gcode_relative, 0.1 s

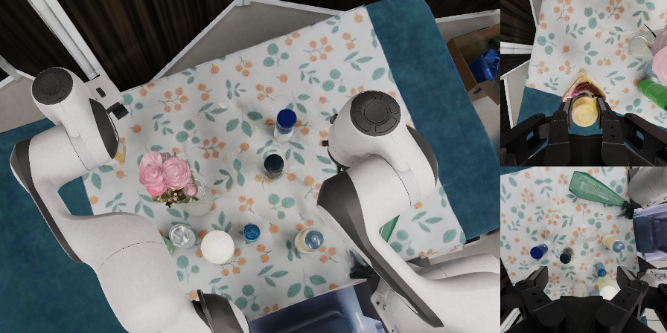R 311 -100 468, -1 0 -100, -98 19 1, 85. L 542 350 322, -1 1 -100, -94 -35 1, 28. Camera 156 137 1591, 17 -6 -98, -30 -95 1

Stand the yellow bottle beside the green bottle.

T1 G91 G1 X6.8 Y1.2 Z-8.3 A-0.4 B0.0 C1.0 S84.7
T2 G91 G1 X-9.0 Y6.9 Z-1.6 A-0.2 B0.0 C0.0 S0.5
